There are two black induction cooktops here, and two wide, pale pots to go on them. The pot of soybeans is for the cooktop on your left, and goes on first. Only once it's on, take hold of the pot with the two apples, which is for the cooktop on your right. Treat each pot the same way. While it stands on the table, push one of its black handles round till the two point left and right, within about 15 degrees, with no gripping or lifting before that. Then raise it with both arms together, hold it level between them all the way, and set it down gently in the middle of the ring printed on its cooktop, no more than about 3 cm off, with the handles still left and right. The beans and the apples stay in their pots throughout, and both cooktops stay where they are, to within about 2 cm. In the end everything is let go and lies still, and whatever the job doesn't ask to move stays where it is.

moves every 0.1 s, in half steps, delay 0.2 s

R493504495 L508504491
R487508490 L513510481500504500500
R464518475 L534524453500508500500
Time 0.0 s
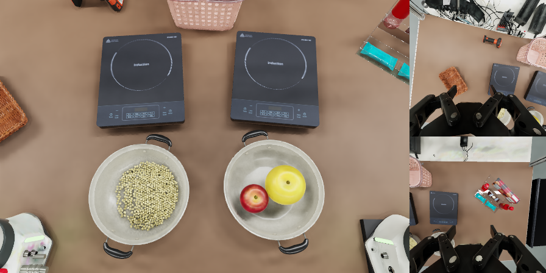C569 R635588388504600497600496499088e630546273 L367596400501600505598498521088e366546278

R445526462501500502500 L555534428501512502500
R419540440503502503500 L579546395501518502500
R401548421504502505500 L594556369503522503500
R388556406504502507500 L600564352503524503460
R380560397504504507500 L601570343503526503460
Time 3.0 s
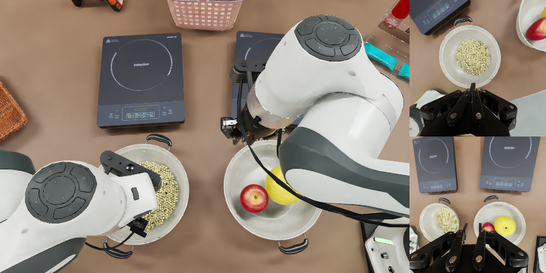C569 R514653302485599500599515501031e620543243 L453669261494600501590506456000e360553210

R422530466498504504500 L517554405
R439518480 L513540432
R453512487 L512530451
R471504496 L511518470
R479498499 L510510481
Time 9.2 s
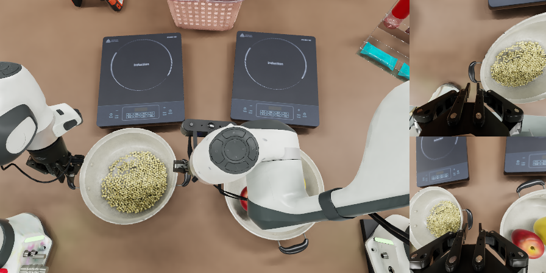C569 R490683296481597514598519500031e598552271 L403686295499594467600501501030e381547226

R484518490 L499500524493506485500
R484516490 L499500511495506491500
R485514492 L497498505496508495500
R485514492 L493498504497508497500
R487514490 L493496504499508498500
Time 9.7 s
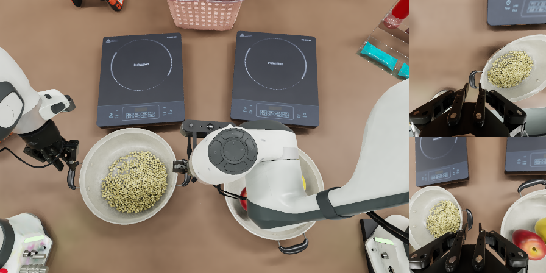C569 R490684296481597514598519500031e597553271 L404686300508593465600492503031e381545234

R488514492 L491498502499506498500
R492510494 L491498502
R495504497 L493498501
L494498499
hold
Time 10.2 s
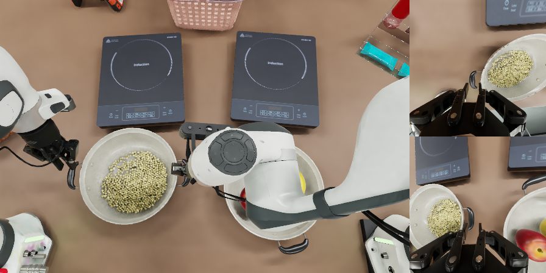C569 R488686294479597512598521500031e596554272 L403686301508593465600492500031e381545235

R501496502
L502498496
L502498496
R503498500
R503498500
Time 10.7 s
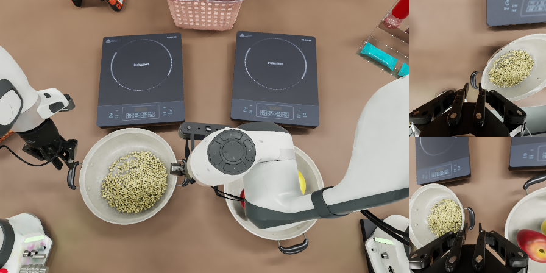C569 R488686295479597512598521500031e595554273 L402686301508593464600492500031e381545235

hold
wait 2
R495508507 L494510499
R489516512 L492520499
R482538515502498499500 L492542491500498500500
R474560516 L493562485
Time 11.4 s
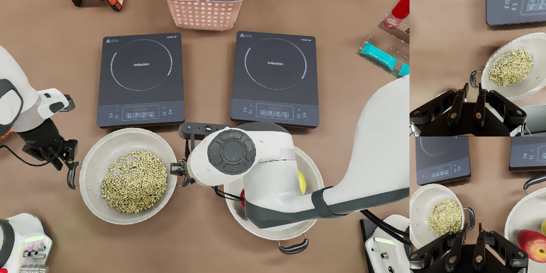C569 R488686295479597513598521500031e594555273 L402686300508593464600491500031e381544237

R472574513 L496572480
R471578509 L501572476
R473568505 L505562481
R474554503 L506552485
R482538500 L505536491
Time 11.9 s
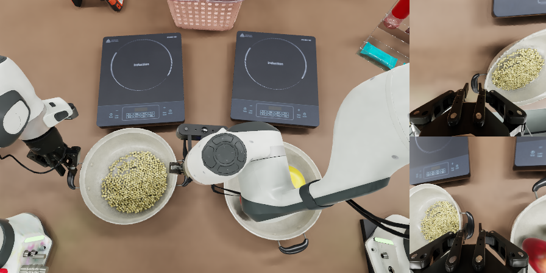C569 R486695298480597514598521501031e590559277 L401695297507593463600492500031e380543245

R489526499 L503524495
R489516499 L500516497
R492510499 L500512500506496498500
R492508499 L500510500506496498500
R492508499 L500508500
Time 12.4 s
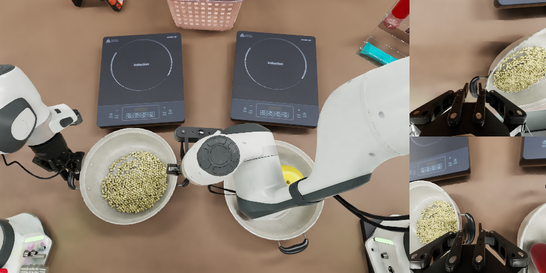C569 R484699298480597513598520501031e586562279 L402699296508592462600492500031e380543250

R493508498 L499504498
R494506499
R497504500
hold
hold
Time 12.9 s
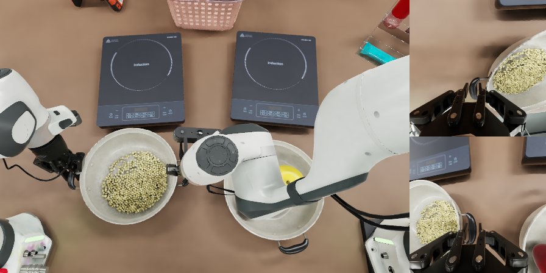C569 R484700298479597512598521501031e585563279 L402700296509593464600491501031e380543250

hold
hold
R502498499500500500469 L498498501501500502469
R502498499500500500469 L498498501501500502469
R503498500500500500472 L498498501501500502471
R503498500499500498478 L497498500501502502478
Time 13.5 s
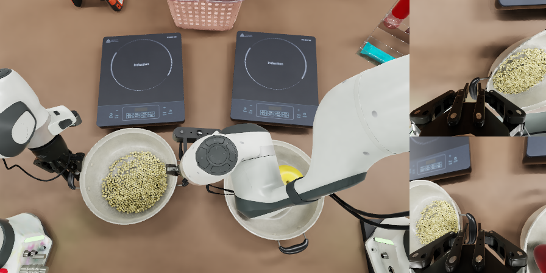C569 R483700298479597512598521501022e585563279 L402700296509593464600491501022e380543250

R503490500499500498478 L497490500501502502478
R503482500499500498478 L497484500501502502478
R503468500 L497468500
R504452499 L499454498
R506448501 L502452499
R510450502 L503454500
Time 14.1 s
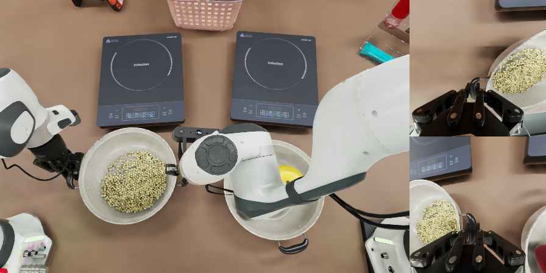C569 R482699298478597512598522501022e586563279 L402698296509593465600491501022e380543247

R511460501 L506466498
R513470500 L507476496
R514476498 L509484495
R516480500 L511488494
R516480500 L511490494
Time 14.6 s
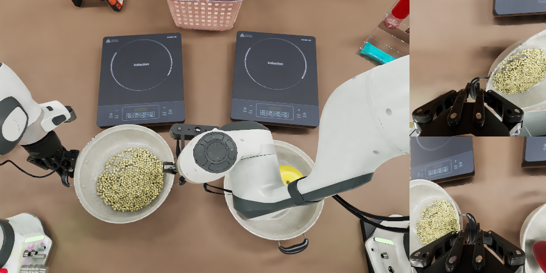C569 R482695298478597513598522500022e587561278 L401694297507594466600492500022e381544239

R514482501 L511490494
R514486501 L509492495
R511490501 L506494498
R508496501 L503496497
R504500502
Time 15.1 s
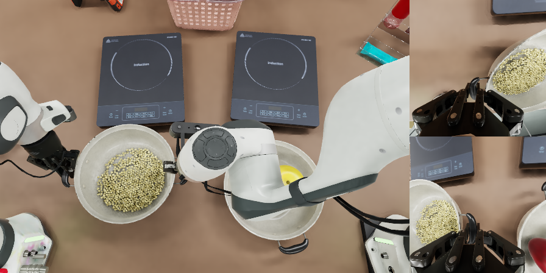C569 R483693298480597511598520500022e589560278 L402692296509593466600491500022e381544238

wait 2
L497502500
R501504502 L497502500
R501504502 L497502500
L497502500
L496502501
L496502501
L496502501
R501494502 L496492501
R501484502 L496482501
R502458509 L496456508
R502436514 L497434518
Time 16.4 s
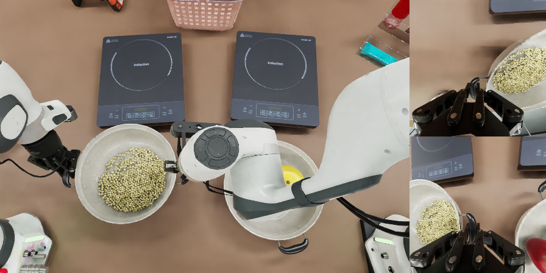C569 R483692298480597512598520501022e590559277 L403692296509593464600491501022e380544236

R504424539 L497426544
R505422559 L498426564
R503436591 L498440598
R499450615 L495454622
R498464635 L493468641
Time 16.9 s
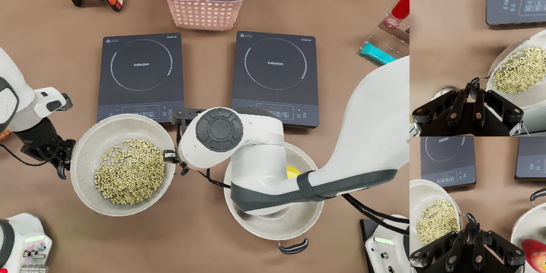C569 R484681306479597512598521502022e594556277 L403681303508593465600491501022e380545235

R498474645 L492480650
R496488649 L491492655492502499490
R496496652496502495490 L490502660492502499490
R496504654496502495490 L488510661492502499490
R494508656496502495490 L489514662493502498490
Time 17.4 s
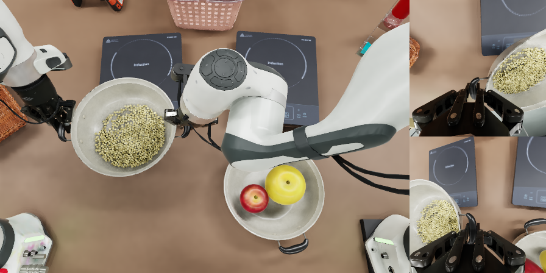C569 R484675331477596514597523502022e596558283 L403674328508594467600492501022e378543253

R496510657496502495490 L488514664493502498490
R494508659496502495490 L489512665493500498490
R493508660496502495490 L488510666494500499490
R492508663495502497490 L486510668494500499490
R493508660495502497490 L485510666
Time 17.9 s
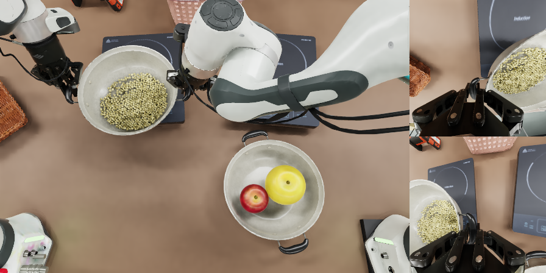C569 R484675358478597514598522501022e595567294 L404674356508594466600492500022e369547281

R491510658495502497490 L485510663
R493512644495502497490 L485510651
R492514631 L486510636
R493522607 L486518611
R495530588 L486524592
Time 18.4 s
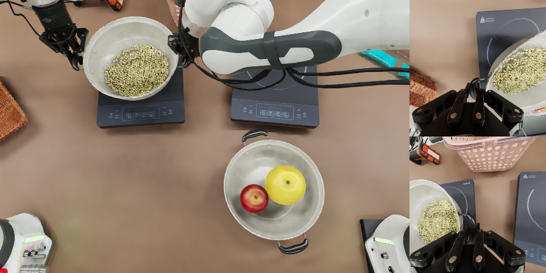C569 R484674383478597513598522501022e591579304 L403675381508593465600491500022e363558301

R496546561 L487540566
R495562541 L486554546
R496560527 L487554531
R497556518 L488548523
R498544520 L491536523
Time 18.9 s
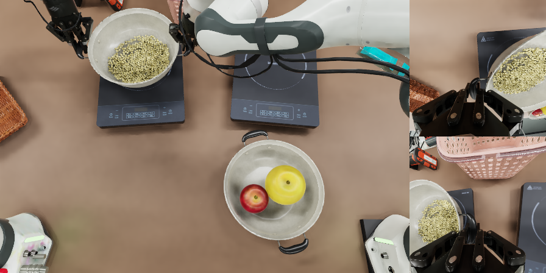C569 R483681392478597511597522501022e589588309 L403681390508593463600491500022e362567311

R500536518 L491528523
R501530520 L491520523
R501528520 L491518523
R501524520 L491514523
R500520518 L491510523
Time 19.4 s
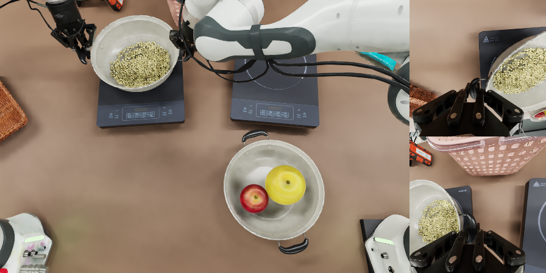C569 R483686392478597511598522500022e588592310 L403686390508592462600491500022e362570314

R500518518 L491508523
R500516518 L492506522
R501516517 L492506522
R501516517 L493506519
R502516514 L493506519
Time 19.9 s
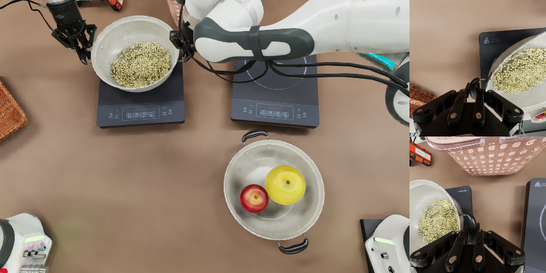C569 R483686392478597511598522500022e587592310 L402687391508592462600491500022e362571314

R502516514 L493506519
R502516514 L493506519
R502516514 L493506519
R502516514 L491506518
R502516514 L493506516
R503516510 L495506512
R506514508 L496506511
R507514505 L498506507
R507514502 L499506506
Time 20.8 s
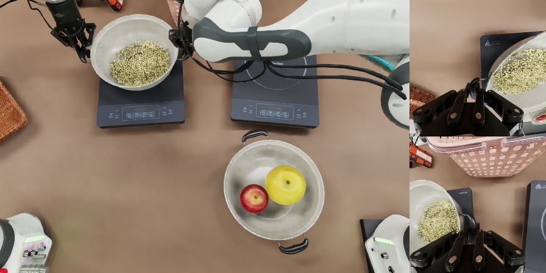C569 R482686394478597512598522501022e586594310 L402687392508593464600492501022e362571315

R508514501 L500506503
R509512498 L500506503
R509512498 L500508503
R509510498 L498508501
R507510496 L500508500
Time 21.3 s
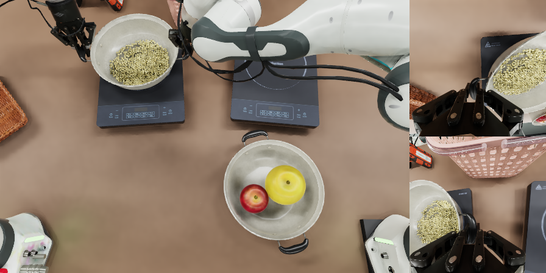C569 R482687394478597512598522500022e586595310 L402687393507593464600492501022e362571315

R507510496 L500508500
R507510496 L500508500
R507510496 L500508500
R507510496 L500508500
R507510496 L500508500
R507510496 L500508500
R507510496 L500508500
R504504499499502498514 L500504500500502497514
R500500500499502498509 L500500500500502497509
R500500500499502498509 L500500500500502497509
R493498501 L506500498
R492488496 L509492498
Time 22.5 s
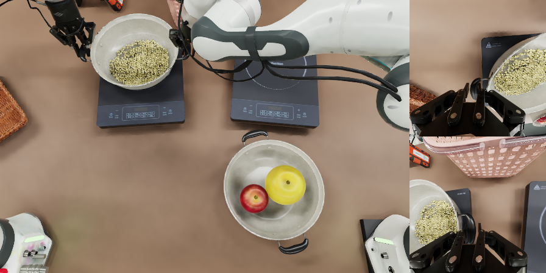C569 R483687395480597512598520500032e586595310 L400687393507593465600493501031e362571315

R495480497 L508486501
R496470495 L508476504
R498460494 L506468508
R501450492 L506462508
R504442489 L505458503496504495500
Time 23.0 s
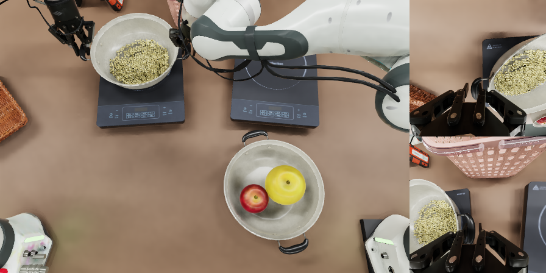C569 R483687395481597512598520500031e586594310 L400686395507594466600493501031e362571315

R510418484 L505444506495504497500
R513400478 L505432509495504497500
R522396461498498501500 L510420509496504495500
R525402443498496501500 L518416509498506494500
R529428403497490500500 L536428491499506493500
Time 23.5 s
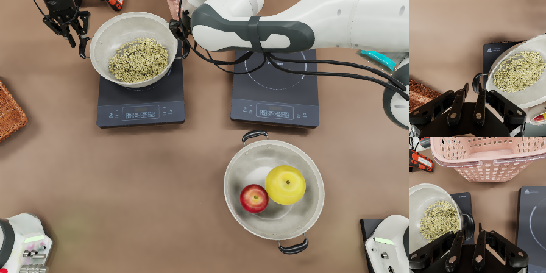C569 R486676396482597513598519498031e587589308 L398678399506594465600494502031e362571314

R533452374496486498500 L554442471499506493500
R546470337495480494469 L581460438501506492500
R555476313495478494469 L600472411502504490500
R565476300496476493472 L622480380505502491500
R573474294498474494482 L629482361508500491500
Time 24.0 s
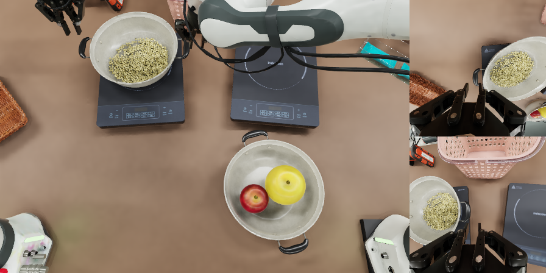C569 R492669381486599508599513505018e594575301 L402669398506594467600494500031e364567310

R580474293499474493491 L630482347509498492500
R583476293502474493500 L627482340511498494500
R584480297502476493500 L621484339512496495500
R584482300502476493500 L617486340513496494500
R583486306504478492500 L615488342515496496500
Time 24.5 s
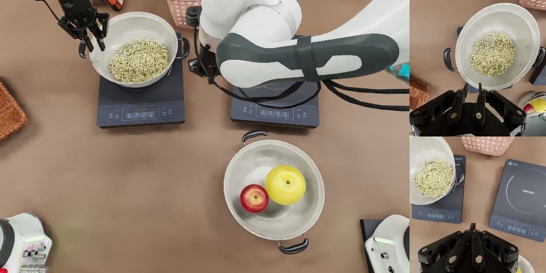C569 R503666348494600502598506519000e602558286 L425666378510596472599490499031e369556297

R583490312505478493500 L611490343515496496500
R580496318506480495500 L608492345513494497500
R580502324507480496500 L606492346513494497500
R578508331507482496500 L605494350513494497500
R575512334510484497500 L604494353513494497500
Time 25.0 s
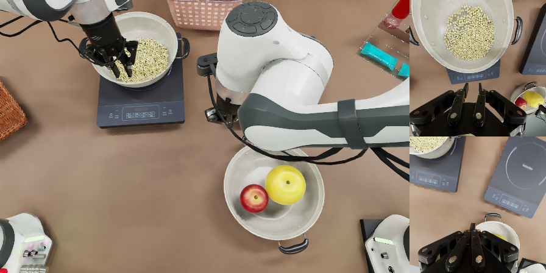C569 R515665315501600496595500531000e610547265 L447664354512597480599487498031e376547279

R570518340512486498500 L601494356515494496500
R569522346513488500500 L601496356515494496500
R567528353511490501500 L599496360516492497500
R567532361513492503500 L599498360514492498500
R563536369513494503500 L598500364513492497500
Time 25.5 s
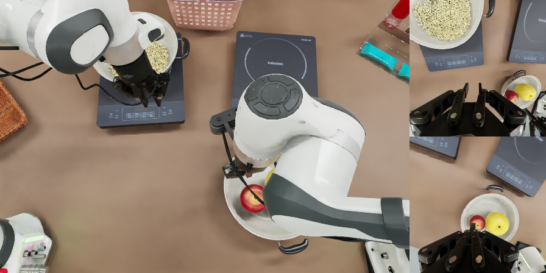C569 R524668284506600494592497539000e617543245 L468661331514598488599485497031e381544264

R560540375514494504500 L596500365512492495500
R555544381514498504500 L588502377510494497500
R552546387515500506500 L578504388510494497500
R545544408515504506500 L562506409509494498500
R539540425516504507500 L552506425506494498500
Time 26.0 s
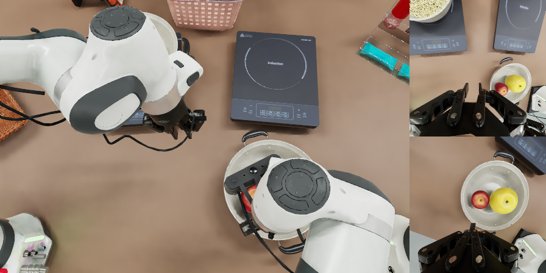C569 R533674257508599493590496544000e625544233 L487659309516599496599484498031e384543255

R530532454516506507500 L536508444
R524526475514506507500 L528508456
R516518494514506507500 L520510468
R511514507512506508500 L515510474
R507510512512506508500 L512512477
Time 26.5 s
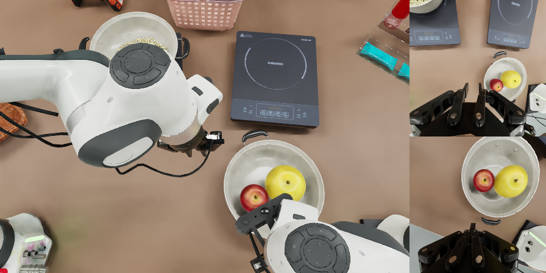C569 R537679244509600495589494545000e629545228 L493658301516599501599484499031e385544254

R507510512512506508500 L511512478
R507510512511506507500 L509512477
R509510514511506507500 L509510477
R507508512511504507500 L507510481
R506504511509504505500 L504508486
